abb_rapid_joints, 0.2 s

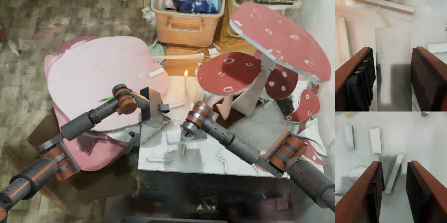R joints -43 94 43 -75 22 101 51, 428 -27 77, 21 3 -98, 16 -99 1, 20. L joints -126 -85 137 -80 -44 70 25, 532 51 85, 8 -55 -83, -99 -13 -1, 27. Camera 23 14 1201, 43 3 -90, 4 -100 -1
T_ROB_R: MoveAbsJ [-43.4,94.4,43.1,-75.3,22.3,101.3,50.8], vmax, fine, tool0;
T_ROB_R: g_MoveTo 19.6;
T_ROB_L: MoveAbsJ [-126.3,-84.9,136.9,-80.2,-44.3,69.7,25.4], vmax, fine, tool0;
T_ROB_L: g_MoveTo 27.5;

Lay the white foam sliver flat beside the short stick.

T_ROB_R: MoveAbsJ [-47.4,85.8,42.6,-91.1,25.9,107.5,53.9], vmax, fine, tool0;
T_ROB_R: g_MoveTo 19.7;
T_ROB_L: MoveAbsJ [-121.6,-85.6,140.6,-86.8,-39.8,70.0,21.4], vmax, fine, tool0;
T_ROB_L: g_MoveTo 20.8;
